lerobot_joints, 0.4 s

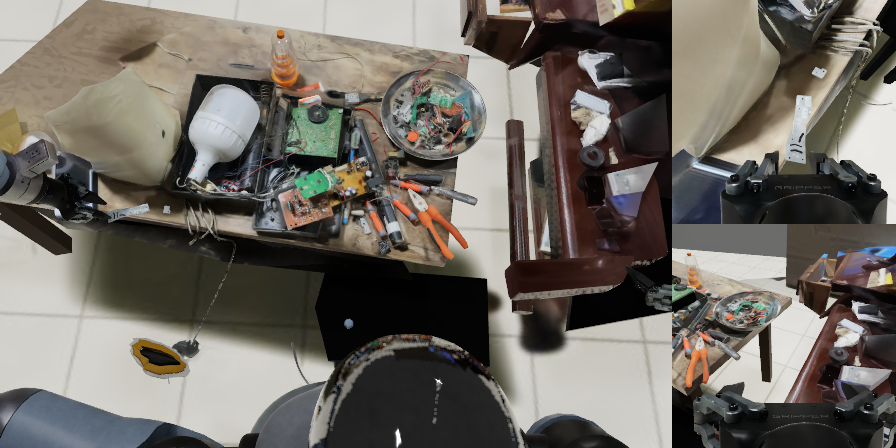R joints -131 52 111 121 53 -33 -49, 297 -472 229, 78 26 -57, 33 -94 2, 103. L joints 150 20 -101 -61 -33 5 69, 495 505 32, 13 -32 -94, -92 -38 0, 34. Camera 44 48 1061, 36 -1 -93, -4 -100 0
{"right_j1.pos": -131.2, "right_j2.pos": 52.2, "right_j3.pos": 110.8, "right_j4.pos": 121.2, "right_j5.pos": 52.6, "right_j6.pos": -32.9, "right_j7.pos": -49.0, "right_grip.pos": 100, "left_j1.pos": 149.6, "left_j2.pos": 19.7, "left_j3.pos": -101.2, "left_j4.pos": -61.2, "left_j5.pos": -32.7, "left_j6.pos": 5.3, "left_j7.pos": 68.8, "left_grip.pos": 32}

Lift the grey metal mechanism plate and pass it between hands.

{"right_j1.pos": -131.2, "right_j2.pos": 52.2, "right_j3.pos": 110.8, "right_j4.pos": 121.2, "right_j5.pos": 52.6, "right_j6.pos": -32.9, "right_j7.pos": -49.0, "right_grip.pos": 100, "left_j1.pos": 150.6, "left_j2.pos": 19.9, "left_j3.pos": -101.1, "left_j4.pos": -61.6, "left_j5.pos": -33.1, "left_j6.pos": 5.3, "left_j7.pos": 67.7, "left_grip.pos": 32}
